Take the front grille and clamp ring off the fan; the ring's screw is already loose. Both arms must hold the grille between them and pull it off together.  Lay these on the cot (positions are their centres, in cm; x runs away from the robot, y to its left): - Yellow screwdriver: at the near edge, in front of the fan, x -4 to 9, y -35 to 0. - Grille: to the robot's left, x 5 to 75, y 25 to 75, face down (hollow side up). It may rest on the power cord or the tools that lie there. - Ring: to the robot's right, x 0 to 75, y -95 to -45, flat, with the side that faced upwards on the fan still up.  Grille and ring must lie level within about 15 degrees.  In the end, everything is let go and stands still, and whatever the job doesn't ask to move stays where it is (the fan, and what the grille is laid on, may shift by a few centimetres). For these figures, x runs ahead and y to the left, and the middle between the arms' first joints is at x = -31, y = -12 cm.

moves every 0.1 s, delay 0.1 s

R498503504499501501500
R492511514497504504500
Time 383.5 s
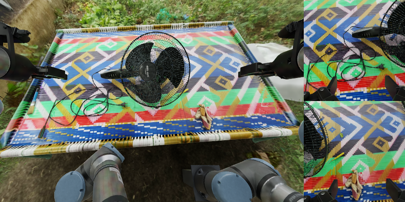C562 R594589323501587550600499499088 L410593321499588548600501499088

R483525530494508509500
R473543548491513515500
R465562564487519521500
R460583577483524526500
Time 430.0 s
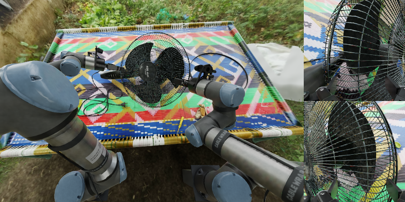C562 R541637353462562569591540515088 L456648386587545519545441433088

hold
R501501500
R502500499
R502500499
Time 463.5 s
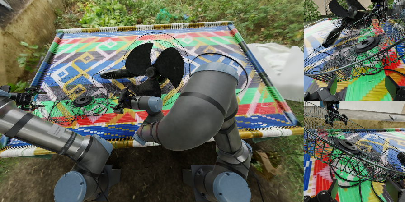C562 R438665334412540527525490596088 L337665337589540522520509402088

R496518493490497496500 L497520498491505505500
R497516494492498497500 L499518499492504504500
R497515496494498498500 L500517499493504503500
R498514497495498498500 L500516500495503502500
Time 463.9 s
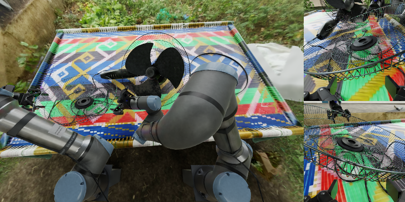C562 R438670332413545522523497597088 L336670336588545515516502401088

R498513498496498499500 L501515500496502501500
R498511498496499499500 L501514500496502501500
R498510498497499499500 L501513500497502501500
R498509498497499499500 L501512501497502501500
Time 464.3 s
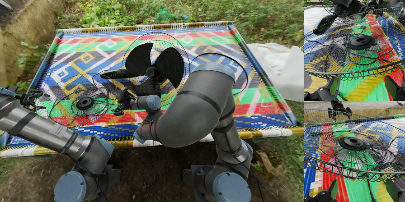C562 R438673332414547519522500598088 L335673336587547512514499401088

R498508498 L501511501497502501500
R498508499498499499500 L501510501
R498507499 L501509501
R499507499498499500500 L501508501
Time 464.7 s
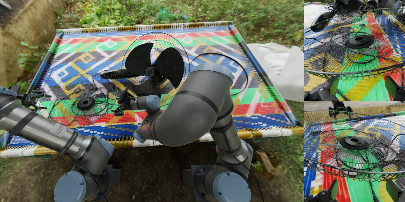C562 R437675332414548518521502598088 L335675336587549510513497401088

R499506499 L501508500498501500500
R499505499498499500500 L501507500
R499504500 L501507500
R499504500 L501507501
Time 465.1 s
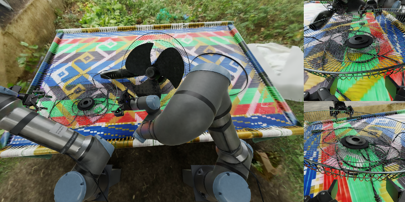C562 R437677331414549516520503598088 L335677336587549509512496401088

R499504500498500499500 L501507501498501501500
R499504500 L501506501
R499504500 L501506501
R499504500 L501506500
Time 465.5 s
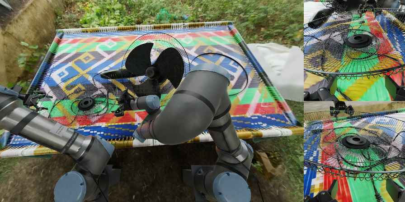C562 R437678331414549515520504598088 L335678336586550507512494401088

R500505500 L501506500
R500505500499500500500 L501506500
R500505500 L501507500499501500500
R499504500499499500500 L501506500
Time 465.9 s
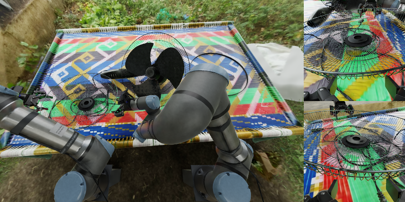C562 R437679331415550515520505598088 L335678336586550507511494401088

R499502500 L501505500
L501504501
L501503501
L501503501
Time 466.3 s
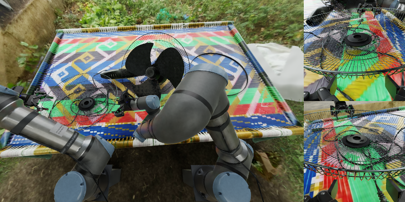C562 R437680331414550514520506598088 L335679336586550506511493401088

L501503501
L501502500
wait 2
R504500500 L497501500
R508500500 L493501500
R515494499 L486494501
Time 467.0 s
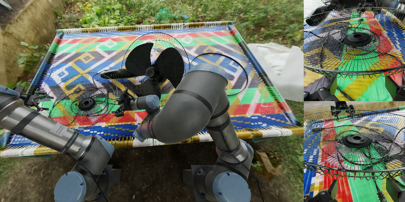C562 R437680331414550514519506598088 L335680336586550506511493401088

R521488498 L480488501
R523470498 L477472501
R524456498 L476458501
R520441498 L480442501
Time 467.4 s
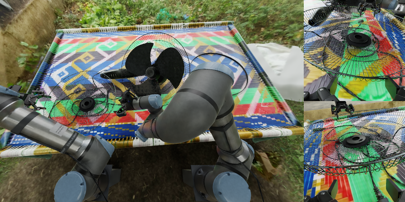C562 R441677331414550514519506598088 L331677336586550506511493401088

R516431499 L484431500
R511434499 L489434500
R508440499 L493439499
R505457499 L496455499
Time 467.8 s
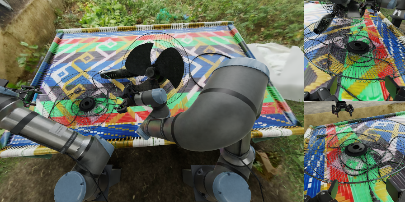C562 R445662331414550514519506598088 L327663337587550506511493401088

R504472499 L498471499
R502484499 L499483499
R502492499 L499491499
R501496499 L499494499
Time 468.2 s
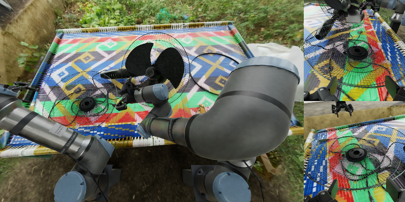C562 R446654331414550514519506598088 L326655337587550506511493401088

R501498500 L499496499
L499497500
L500498500
hold
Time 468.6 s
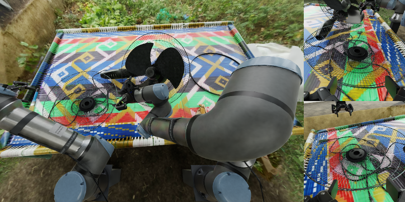C562 R446654331414550514519506598088 L326654336586550506511493401088

hold
hold
hold
hold
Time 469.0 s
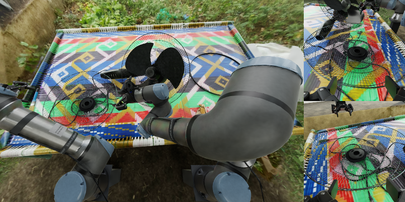C562 R446654331414550514519506598088 L326654336586550506511493401088

hold
hold
hold
hold
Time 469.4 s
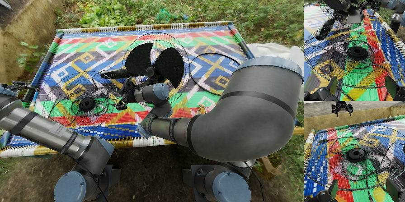C562 R446653331414550514519506598088 L326654336586550506511493401088

hold
hold
hold
hold
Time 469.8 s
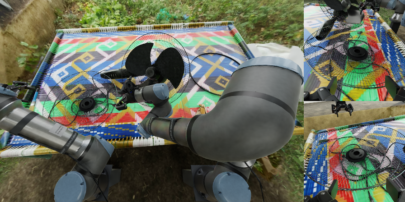C562 R446653331414550514519506598088 L326654336586550506511493401088

done
